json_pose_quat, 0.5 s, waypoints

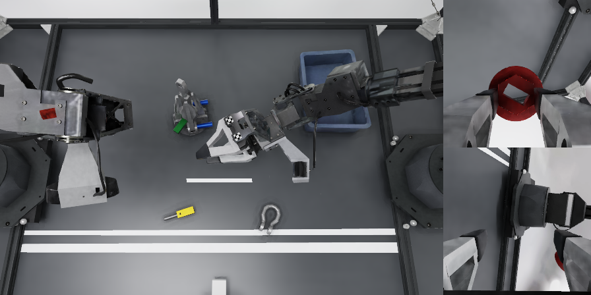R 18 18 154, -40 88 -26, -11 23 97, 57. L 71 229 213, 34 38 -86, -18 93 33, 30. Camera -130 -14 704, 29 1 -96, 0 -100 -1
{"right": {"position": [0.018, 0.018, 0.154], "rotation": [0.128, 0.168, -0.775, -0.595], "gripper": 0.057}, "left": {"position": [0.071, 0.229, 0.213], "rotation": [0.188, -0.059, 0.963, 0.183], "gripper": 0.030}}

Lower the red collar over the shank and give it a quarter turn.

{"right": {"rotation": [0.129, 0.169, -0.775, -0.595]}, "left": {"position": [0.063, 0.177, 0.233], "rotation": [-0.041, -0.021, 0.984, 0.172], "gripper": 0.000}}
